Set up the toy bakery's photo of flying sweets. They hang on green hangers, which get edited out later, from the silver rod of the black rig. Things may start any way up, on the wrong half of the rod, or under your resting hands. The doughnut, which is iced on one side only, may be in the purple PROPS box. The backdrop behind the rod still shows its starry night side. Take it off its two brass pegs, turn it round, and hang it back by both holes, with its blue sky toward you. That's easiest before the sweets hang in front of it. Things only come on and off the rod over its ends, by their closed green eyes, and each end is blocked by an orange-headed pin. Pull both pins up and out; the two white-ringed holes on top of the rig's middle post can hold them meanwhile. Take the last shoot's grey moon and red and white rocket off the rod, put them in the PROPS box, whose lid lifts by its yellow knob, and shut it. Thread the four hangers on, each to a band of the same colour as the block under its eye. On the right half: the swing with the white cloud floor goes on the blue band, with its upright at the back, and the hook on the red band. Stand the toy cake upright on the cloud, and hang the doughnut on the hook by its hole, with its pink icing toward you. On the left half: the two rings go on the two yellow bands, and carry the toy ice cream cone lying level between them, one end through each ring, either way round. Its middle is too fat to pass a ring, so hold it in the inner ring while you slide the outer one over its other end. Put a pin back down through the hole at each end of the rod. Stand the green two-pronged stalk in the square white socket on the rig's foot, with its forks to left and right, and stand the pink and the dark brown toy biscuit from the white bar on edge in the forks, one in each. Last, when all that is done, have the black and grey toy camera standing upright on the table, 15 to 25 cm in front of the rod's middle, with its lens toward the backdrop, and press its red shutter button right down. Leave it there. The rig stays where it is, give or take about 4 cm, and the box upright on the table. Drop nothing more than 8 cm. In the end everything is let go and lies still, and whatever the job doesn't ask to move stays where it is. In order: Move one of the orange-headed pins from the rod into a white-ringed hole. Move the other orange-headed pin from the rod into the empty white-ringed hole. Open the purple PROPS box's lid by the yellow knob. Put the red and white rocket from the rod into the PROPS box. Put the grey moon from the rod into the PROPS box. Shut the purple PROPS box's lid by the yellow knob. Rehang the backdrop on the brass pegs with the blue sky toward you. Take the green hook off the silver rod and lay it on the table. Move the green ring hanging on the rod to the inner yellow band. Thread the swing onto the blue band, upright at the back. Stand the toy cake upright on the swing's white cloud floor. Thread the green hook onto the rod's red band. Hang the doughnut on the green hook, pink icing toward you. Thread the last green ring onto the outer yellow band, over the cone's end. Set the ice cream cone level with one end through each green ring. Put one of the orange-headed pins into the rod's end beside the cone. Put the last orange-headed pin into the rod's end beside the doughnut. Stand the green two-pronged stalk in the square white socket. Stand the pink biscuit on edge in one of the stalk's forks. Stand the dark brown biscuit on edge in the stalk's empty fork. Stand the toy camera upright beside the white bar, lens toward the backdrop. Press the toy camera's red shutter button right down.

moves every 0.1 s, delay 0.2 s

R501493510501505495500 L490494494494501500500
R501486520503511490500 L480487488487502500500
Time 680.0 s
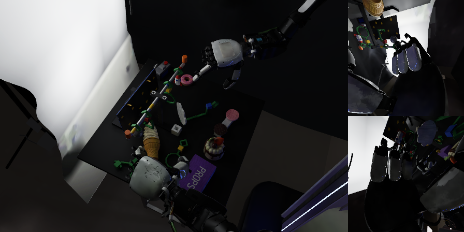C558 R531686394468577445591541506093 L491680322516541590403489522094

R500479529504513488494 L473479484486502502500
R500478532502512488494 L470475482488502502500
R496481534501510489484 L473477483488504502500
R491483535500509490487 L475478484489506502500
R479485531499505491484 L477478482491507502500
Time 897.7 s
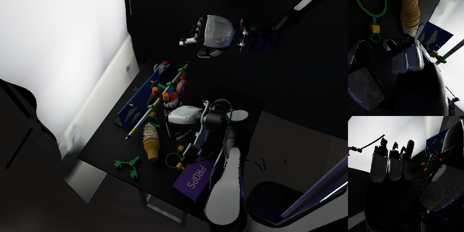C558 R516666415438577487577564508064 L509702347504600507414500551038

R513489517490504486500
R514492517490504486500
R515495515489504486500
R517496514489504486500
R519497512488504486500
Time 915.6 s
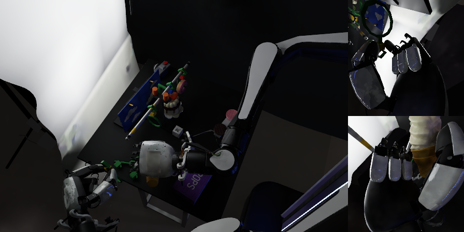C558 R485691320472596494596527487047 L457678312554500584418522553013

R504492500486514497490
R504493505486514497490
R504494507487514497490
R503494508487514498490
R503494506486514498490
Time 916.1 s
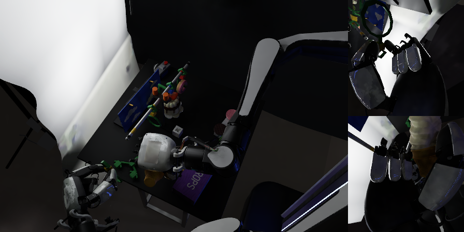C558 R487687317473593475590515460046 L457678312554500584418522553013

R502494505486514499490
R500492504486514500490
R500492503486513501490
R500492502486513501490
R500493501486513501490
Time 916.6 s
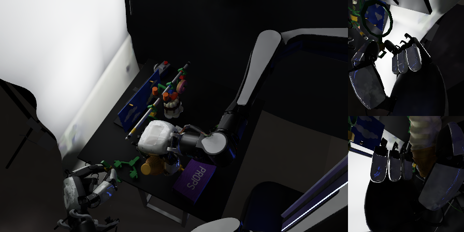C558 R489685319467585460578500437046 L457678312554500584418522553013

R500492500486513501490
R501493500486513500490
R502494500485513499490
R502496501485513498490
R503497502486512497490
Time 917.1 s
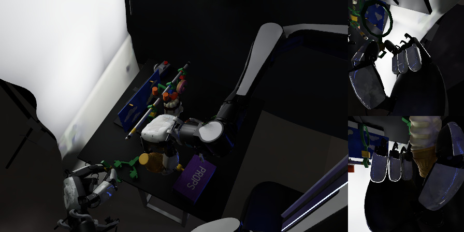C558 R489682318455573448561482423046 L457678312554500584418522553013

R504498502486512496490
R504498503486513496490
R503497503486513497490
R503496503486514497490
R501495503486514498490
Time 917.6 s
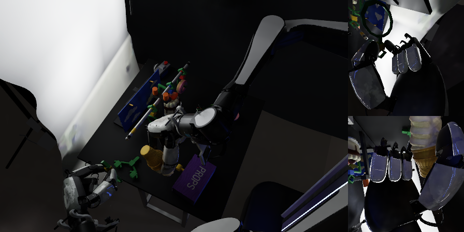C558 R491682318447561442541459419046 L457678312554500584418522553013

R500494503487514499490
R499493502487514500490
R498492501487514500490
R498491500487514500490
R497492500487514501490
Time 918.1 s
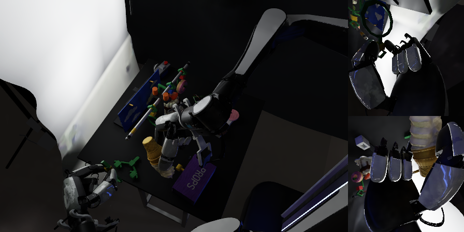C558 R491680319434550444522441422046 L457678312554500584418522553013

R498493500486514500490
R499495500485513499490
R500498500485512498490
R501502500485511497490
R501505500484511496490
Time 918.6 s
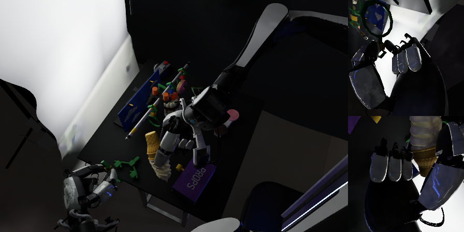C558 R490677319420537453501422438046 L457678312554500584418522553013

R500506501483511495490
R498508504484511495490
R495508506484511496490
R491509509485513497490
R488511513486515498490
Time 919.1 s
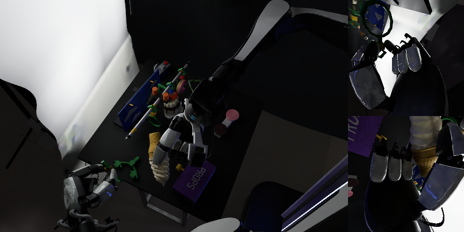C558 R490679318414531460485408463046 L457678312554500584418522553013

R485513516489516501490
R483514518491517502490
R483514517494518504490
R483513516496518505490
R485511513498516506490
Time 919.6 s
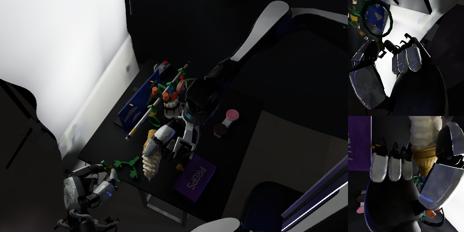C558 R484684325405524480478403488046 L457678312554500584418522553013

R487509510499514506490
R492506505500509505490
R493504503500508505490
R493503504500508506490
R494502503500507506490
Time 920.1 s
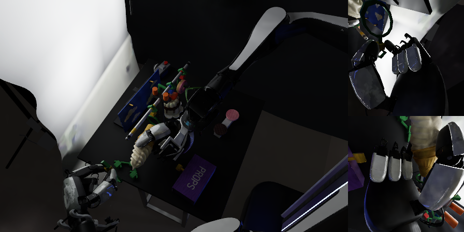C558 R477689332401515506484401496046 L457678312554500584418522553013

R495502502500506504490
R496501501500506504490
R495500501499507506490
R495500501499507507490
R496501500499506506490
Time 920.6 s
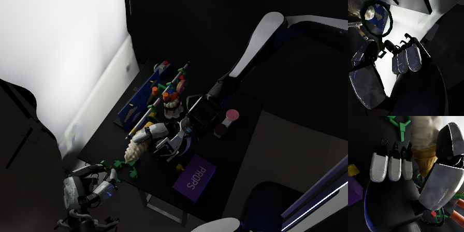C558 R474689336402506521493400498046 L457678312554500584418522553013

R498501498500502503490
R500500496
R500500497
R500500498
hold
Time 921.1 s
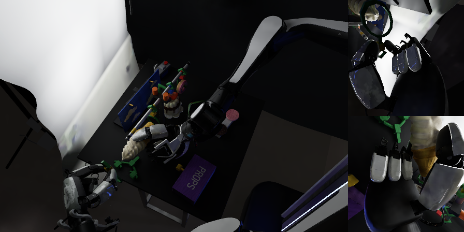C558 R473690337404501527499400499046 L457678312554500584418522553013

R500499498
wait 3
R501500504501501500490
R502499507503501500490
R503499510503500500490
R505500512503501500490
R506500514
R506499513
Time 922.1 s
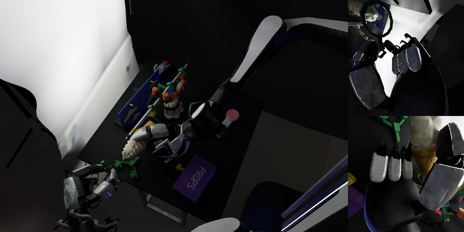C558 R474689338404499527500400496046 L457678312554500584418522553013

R507500513
R507500514
R504500510
R505500508
R507499506
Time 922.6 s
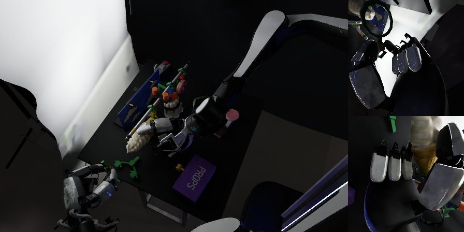C558 R476689343404499528500400495046 L457678312554500584418522553013

R507499505
R507499503
R507499502
R508499500
R506499500
